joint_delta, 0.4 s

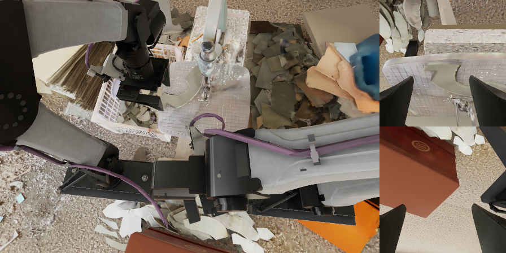R joints 96 78 45 -56 3 74, -47 -34 550, 5 3 -100, 37 -93 -1, 87. L joints -16 87 49 -53 -1 -102, 220 133 536, -1 2 -100, 100 -8 -1, 76. Camera -83 4 1060, 38 8 -92, 10 -99 -4

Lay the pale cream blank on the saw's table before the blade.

R542629445670480542500 L497502499504505493499
